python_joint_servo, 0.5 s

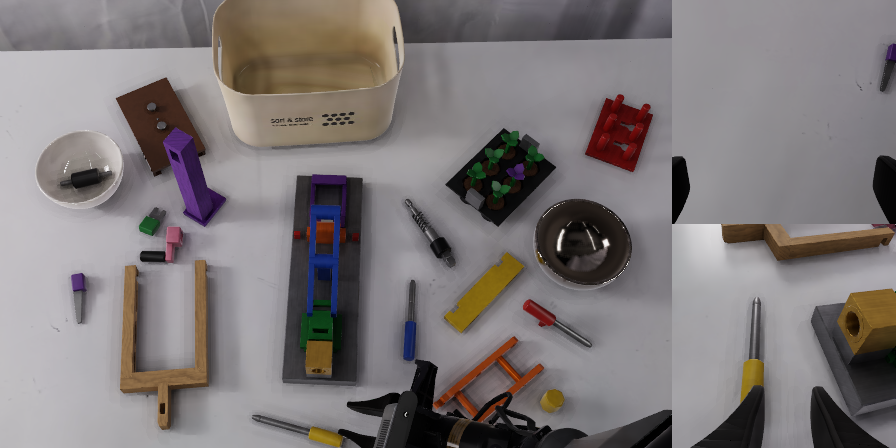R joints 27 103 -18 -37 -49 2, 209 -34 44, 33 77 -55, 94 -34 10, 25. L joints 25 59 -43 -5 52 6, 220 397 191, 42 19 -89, 41 -91 0, 100. Camera -3 -4 968, 45 -1 -89, -3 -100 0
right.servo_j([0.473, 1.789, -0.307, -0.650, -0.857, 0.031])
right.gripper.move(0.025)
left.servo_j([0.442, 1.030, -0.756, -0.088, 0.906, 0.106])
left.gripper.move(0.100)

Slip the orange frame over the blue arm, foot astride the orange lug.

right.servo_j([0.463, 1.848, -0.292, -0.721, -0.935, 0.091])
